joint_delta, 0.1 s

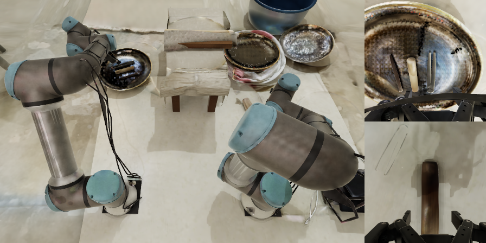R joints 58 -98 139 -131 -90 -51, 356 -368 63, 0 0 -100, -33 94 0, 82. L joints 99 -48 74 -123 -121 75, 759 420 95, 19 -49 -85, 93 38 0, 83. Camera -175 19 986, 50 2 -87, 2 -100 -1

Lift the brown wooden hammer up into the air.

R497500504495501499501 L500500500500500500499
